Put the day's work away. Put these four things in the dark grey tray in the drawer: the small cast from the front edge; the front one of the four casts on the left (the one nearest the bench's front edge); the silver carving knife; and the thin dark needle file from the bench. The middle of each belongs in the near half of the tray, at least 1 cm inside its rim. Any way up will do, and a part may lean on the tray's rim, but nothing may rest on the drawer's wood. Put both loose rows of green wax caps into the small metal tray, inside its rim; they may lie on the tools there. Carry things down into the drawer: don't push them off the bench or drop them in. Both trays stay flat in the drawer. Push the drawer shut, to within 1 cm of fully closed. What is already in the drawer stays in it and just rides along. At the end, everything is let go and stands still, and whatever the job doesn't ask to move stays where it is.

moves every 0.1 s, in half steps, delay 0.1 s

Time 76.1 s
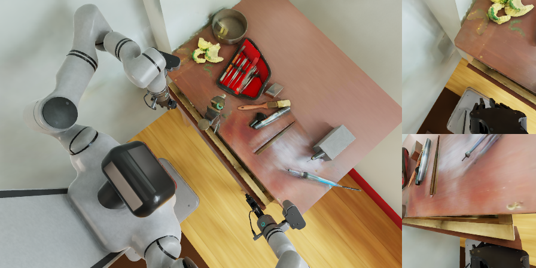C578 R546734240481585550555551434000e523669164 L468708322497600504594504466020e433640351

R524494517502504496500
R524496519502504496500
R524496517503502494500
R520496515503502494500
R515496510
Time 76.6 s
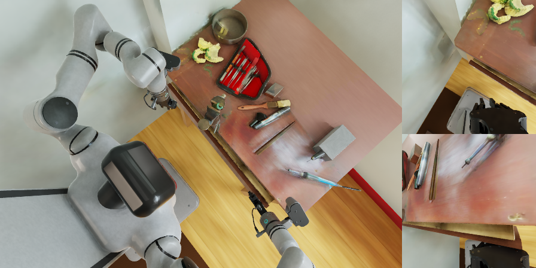C578 R549734242482585550555551433000e524669165 L468708322497600504594504466020e433640351

R513496510
R513496510
R513496510
R513496510
R513496510
R513496510
R513496510
R513496510
R513496510
R513496510
R513496510
R491490491
R467484472
R469492472
R462478465500500502540
R451456457500500500540
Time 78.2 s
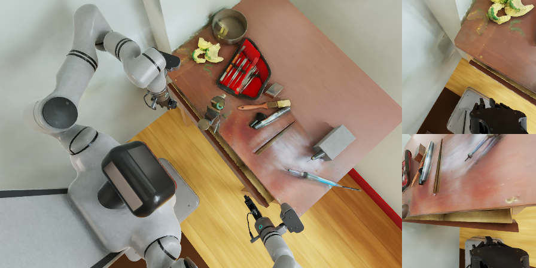C578 R544731238484584551555551434004e519668160 L468708322497600504594504466020e433640351

R449448457498500502531
R462448465498500500511
R482470482
R491494491
hold
